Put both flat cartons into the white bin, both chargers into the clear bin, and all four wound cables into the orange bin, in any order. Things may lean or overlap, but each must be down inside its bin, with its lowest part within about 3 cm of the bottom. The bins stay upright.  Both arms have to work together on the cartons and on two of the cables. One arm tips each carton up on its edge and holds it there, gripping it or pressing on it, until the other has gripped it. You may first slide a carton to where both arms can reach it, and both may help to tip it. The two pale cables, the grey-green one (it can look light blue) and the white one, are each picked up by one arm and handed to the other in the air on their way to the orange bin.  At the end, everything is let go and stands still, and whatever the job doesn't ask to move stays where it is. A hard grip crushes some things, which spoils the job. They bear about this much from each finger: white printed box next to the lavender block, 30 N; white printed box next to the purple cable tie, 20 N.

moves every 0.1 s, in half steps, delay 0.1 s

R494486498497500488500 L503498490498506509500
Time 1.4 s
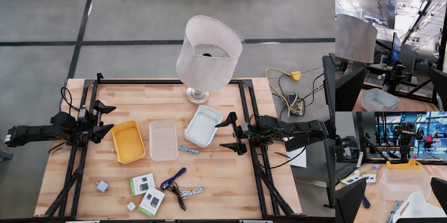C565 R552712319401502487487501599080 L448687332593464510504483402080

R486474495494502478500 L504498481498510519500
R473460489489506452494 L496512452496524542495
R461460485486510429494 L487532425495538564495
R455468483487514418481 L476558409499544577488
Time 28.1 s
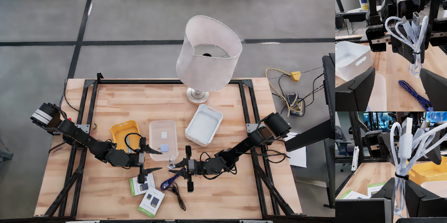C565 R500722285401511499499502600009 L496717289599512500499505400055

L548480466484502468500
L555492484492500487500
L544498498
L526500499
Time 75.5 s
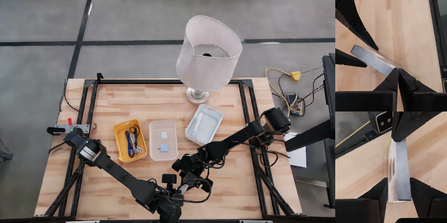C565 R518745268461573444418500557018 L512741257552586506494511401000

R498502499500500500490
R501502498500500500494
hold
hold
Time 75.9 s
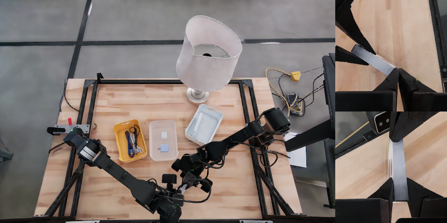C565 R517745268460573444418500558012 L512740257552585506494511401000

hold
R501502498501500498505
hold
hold
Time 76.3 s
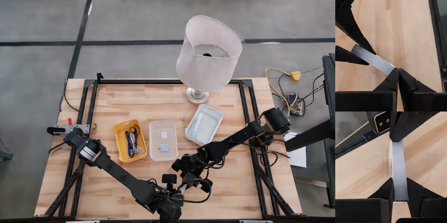C565 R517745268461574445418500558012 L512740257552585506494510401000

hold
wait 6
L495492504
L490484507
R499494502 L466458519
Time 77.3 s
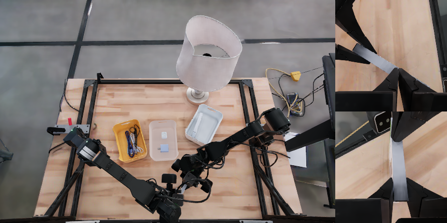C565 R518745268461574445418500558011 L511740258551586506494511401000

R499488502 L447436530
R504456508499510494500 L418430546500500500538
R508426516498518489500 L399434557500500500538
R516406535496542472500 L395450559500500500540
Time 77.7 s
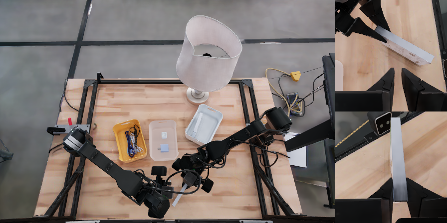C565 R519738270461576447422503562011 L496727267550586506493511401028

R523406552497560458500 L402460554501500498540
R527416563498576453500 L433476535500500497539
R528432566498580456500 L464488521498500499524
R529448567499584459500 L488496506500500500508
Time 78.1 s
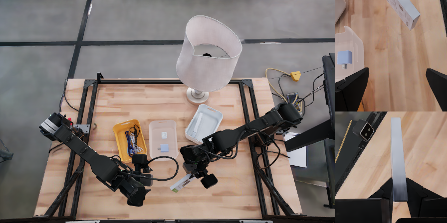C565 R523722281465587465463521591011 L482722274551586506493511401078

R528452569499586462500 L497498500
R530460570503588467500
R531464569503590470500 L500496500
R531472571505592476500 L501494498
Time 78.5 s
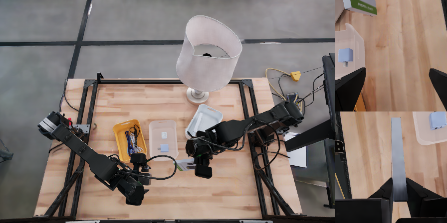C565 R529713294473595487528521594011 L481722274550586507493512401079

R531476571506592482500
R531482571508592489500
R528484572510592493500
R530494573515592496500
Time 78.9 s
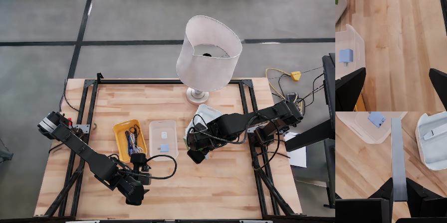C565 R535710309481598509580510559011 L481721274551586506493511401079

R530500573516592502500
R532516574521592506500
R532526574525592507500
R530552570529584502500
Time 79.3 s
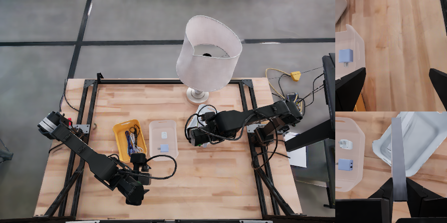C565 R541712324493594532600507500011 L481721274551586506493511401079

R529574565529576495500
R519586547522552487500
R513586530515532484500
R505572514506514489500
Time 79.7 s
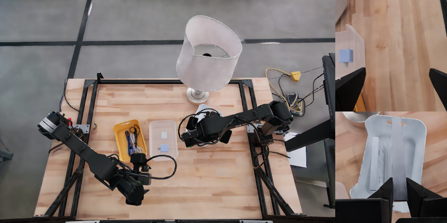C565 R545728334516587546593503463012 L481721274551586506493511401079

R501558506502504494500
R499546502
R498542499
R497528500
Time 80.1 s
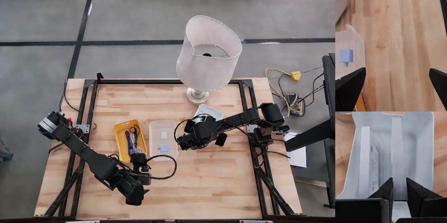C565 R545739335519586547592501460012 L481721274551586506493511401079

R500518500
R497506500499500502515
R499504502499502502515
R502500501500502500511
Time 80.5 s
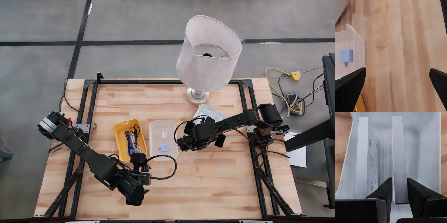C565 R545741335519586547592501460024 L481721274551586506493511401079

hold
hold
hold
hold
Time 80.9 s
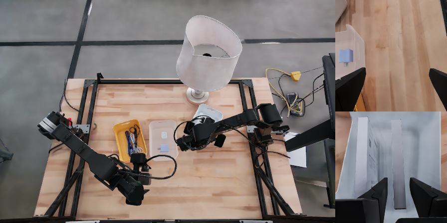C565 R545741335520586547592501460026 L481721274551586506493511401079

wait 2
R498486496
R496474492
R495450486502494501500
R496432482502490501500
R495422486503468502535
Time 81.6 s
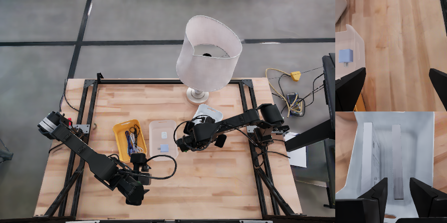C565 R544733332517586548593502462026 L481721274551586506493511401079

R498424493506448505535
R497450498508448503540
R496476499508460503524
R502494501504480501513
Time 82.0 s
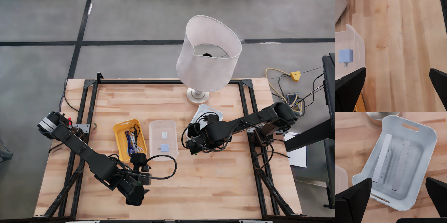C565 R544722332499584554600505493076 L481721274551586506493511401079

R500498500502492501500
hold
hold
hold
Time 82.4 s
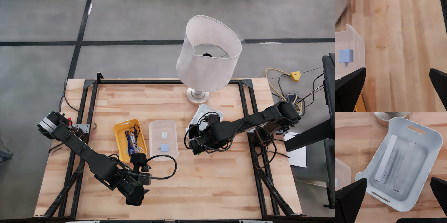C565 R543722331496584554600506497078 L481721274551586506493511401079

hold
hold
hold
hold
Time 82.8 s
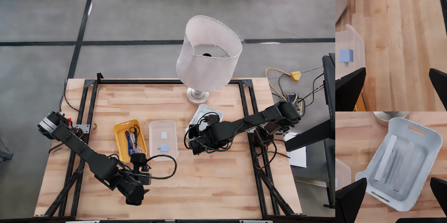C565 R543722331496584554600506497078 L481721274551586506493511401079

hold
hold
hold
hold
